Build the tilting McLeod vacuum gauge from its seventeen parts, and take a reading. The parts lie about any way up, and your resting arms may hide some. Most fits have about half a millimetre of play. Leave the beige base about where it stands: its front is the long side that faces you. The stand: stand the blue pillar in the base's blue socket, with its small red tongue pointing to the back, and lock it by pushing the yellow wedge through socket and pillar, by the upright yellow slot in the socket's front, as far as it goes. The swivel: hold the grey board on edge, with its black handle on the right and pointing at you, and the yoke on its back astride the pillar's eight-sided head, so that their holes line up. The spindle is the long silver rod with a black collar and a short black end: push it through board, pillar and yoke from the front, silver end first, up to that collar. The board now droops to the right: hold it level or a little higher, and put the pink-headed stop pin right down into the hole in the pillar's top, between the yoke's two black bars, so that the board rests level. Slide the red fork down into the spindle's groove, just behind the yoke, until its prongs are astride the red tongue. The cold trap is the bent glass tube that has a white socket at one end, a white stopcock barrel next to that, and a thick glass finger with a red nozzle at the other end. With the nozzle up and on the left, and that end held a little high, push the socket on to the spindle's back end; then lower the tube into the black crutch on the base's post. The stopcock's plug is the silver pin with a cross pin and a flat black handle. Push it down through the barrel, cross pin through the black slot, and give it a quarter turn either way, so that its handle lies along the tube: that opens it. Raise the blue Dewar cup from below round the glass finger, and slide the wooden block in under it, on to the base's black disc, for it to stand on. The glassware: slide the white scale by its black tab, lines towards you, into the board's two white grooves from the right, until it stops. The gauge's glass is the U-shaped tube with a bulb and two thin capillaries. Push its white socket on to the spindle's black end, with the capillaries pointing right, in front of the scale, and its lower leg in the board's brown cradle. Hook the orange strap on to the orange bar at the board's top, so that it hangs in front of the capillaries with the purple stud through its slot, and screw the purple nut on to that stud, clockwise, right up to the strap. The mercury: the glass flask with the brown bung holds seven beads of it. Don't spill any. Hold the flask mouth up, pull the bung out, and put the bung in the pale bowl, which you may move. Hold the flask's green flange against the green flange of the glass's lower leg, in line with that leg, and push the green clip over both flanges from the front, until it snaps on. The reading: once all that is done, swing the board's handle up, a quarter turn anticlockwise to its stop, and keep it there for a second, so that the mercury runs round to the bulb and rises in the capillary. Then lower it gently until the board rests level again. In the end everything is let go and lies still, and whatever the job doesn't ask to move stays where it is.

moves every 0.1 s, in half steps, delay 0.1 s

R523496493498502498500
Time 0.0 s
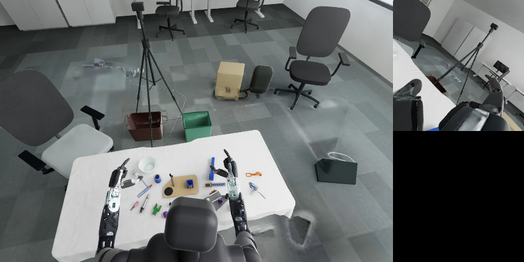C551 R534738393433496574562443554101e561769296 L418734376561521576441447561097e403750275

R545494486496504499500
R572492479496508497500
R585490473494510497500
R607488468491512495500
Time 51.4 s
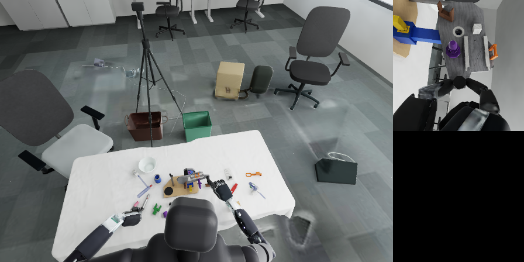C551 R519756366438504578489401496018e581764282 L419779330506574567596516475028e381719256

Le493484511
hold
hold
hold
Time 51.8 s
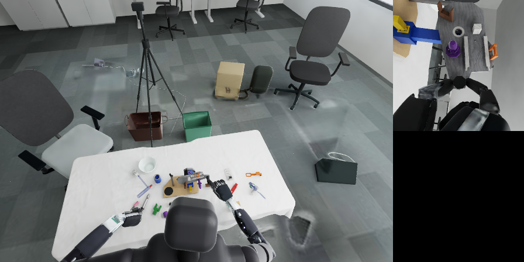C551 R519756366438504578489401496018e581764282 L419780330506573568595516474028e380718258

L503514510
L504530520
L507542525e503516542
L507546527e502512548
L501538526
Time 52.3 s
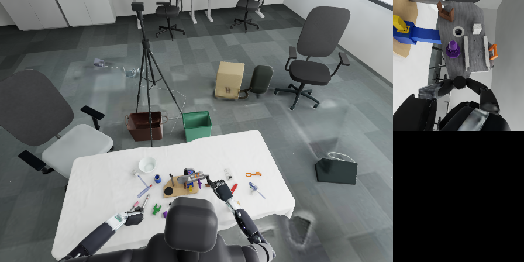C551 R519756366438504578489401496018e581764282 L419786334506574568595516474028e381721262

L505532522
L504524516
L504520514e500494532
L503516510e496486533
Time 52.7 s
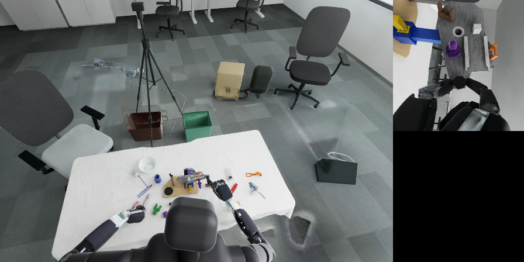C551 R519756366438504578489401496018e581764282 L420793337506573568595516474028e382724267

L499510510
L501504506500502500468
L502502502500502498468
L500500500500500500490
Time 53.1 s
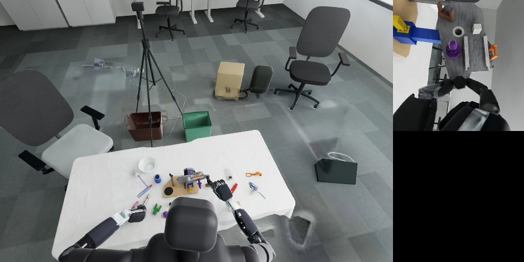C551 R519756366438504578489401496018e581764282 L420795339506574568595516473012e382723271

L500500500500500500493
L500500500500500500493
L500500500500500500493
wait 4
L500484500
L500468500
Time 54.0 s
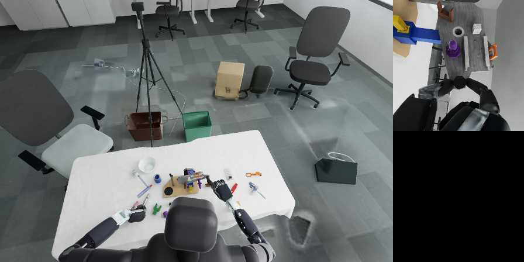C551 R519756366438504578489401496018e581764282 L420794339506574567595516473011e382723271

L508460497499500494493
L517462492500500486493e490470497
L536462481499498474493e491476491
L549460476498498466493
